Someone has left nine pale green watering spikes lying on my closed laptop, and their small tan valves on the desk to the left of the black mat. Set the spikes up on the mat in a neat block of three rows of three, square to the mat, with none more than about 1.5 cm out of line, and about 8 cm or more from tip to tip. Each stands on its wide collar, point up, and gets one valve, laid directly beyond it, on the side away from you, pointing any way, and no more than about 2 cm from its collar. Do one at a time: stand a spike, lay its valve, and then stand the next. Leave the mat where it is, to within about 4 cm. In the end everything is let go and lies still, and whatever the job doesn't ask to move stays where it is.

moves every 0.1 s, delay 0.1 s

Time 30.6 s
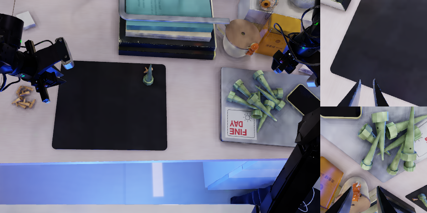C567 R597682358487599509423495437033 L456697346553583519534499406017

R497524495496519503500 L463510485496500509500
R498527498499505501500 L463511484496500508500
R499526500 L463511484496500508500
R499514499 L464512484496500508500
R499504499 L464512485496499508500
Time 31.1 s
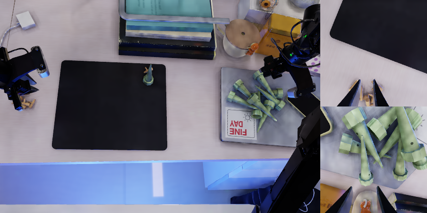C567 R597693357487599507409491459033 L439700341543589516536499407017

R499498498 L477508489497500505500
R498498496 L480507490497500505500
R498498496 L480508489497500505500
R498499496 L478509488497500505500
R498499497 L485507491497500503500
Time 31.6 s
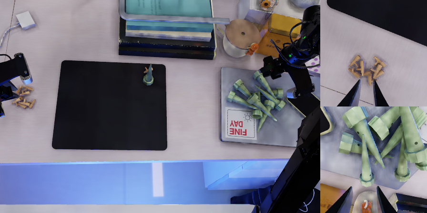C567 R597694358487599508409491459033 L428703338535592515537500407017

R499500497 L489505492497501503500
R499500499 L489505492497501503500
L488506491497500503500
L489506492497500502500
L491506492497500502500
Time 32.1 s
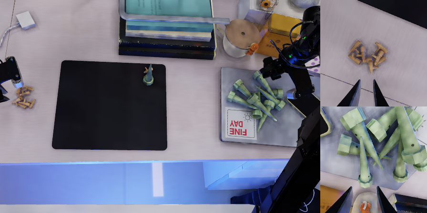C567 R597694357486599507409491459033 L422704336532594514538501407017

L492506493497500502500
L492506492497500502500
L492506492497500502500
L495505493497500501500
L497504494497500501500
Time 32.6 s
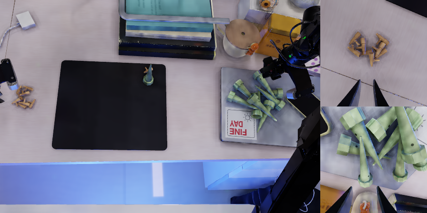C567 R597694357486599508409491459033 L419705335530594514538501407017

L499504494497500501500
L499504494497500501500
L500504495
L500504495
L500503495
